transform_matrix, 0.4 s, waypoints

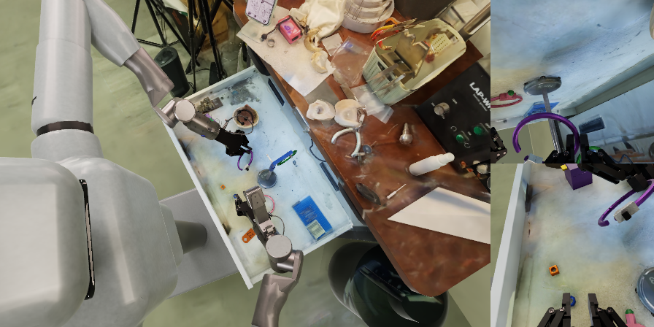R 269 48 62, -17 76 -62, 98 9 -16, 19. L 339 179 117, 62 -45 -64, 72 66 24, 6. Camera 244 -56 924, 8 23 -97, 94 -34 0
right matrix: 0.064 0.984 -0.169 0.269 0.638 0.090 0.764 0.048 0.767 -0.157 -0.622 0.062; gripper: 0.019
left matrix: -0.312 0.717 0.623 0.339 0.604 0.656 -0.452 0.179 -0.733 0.235 -0.638 0.117; gripper: 0.006

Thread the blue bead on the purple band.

right matrix: -0.073 0.981 -0.180 0.262 0.631 0.185 0.753 0.041 0.772 -0.058 -0.633 0.048; gripper: 0.020
left matrix: -0.312 0.716 0.625 0.339 0.604 0.657 -0.451 0.179 -0.733 0.236 -0.638 0.117; gripper: 0.000
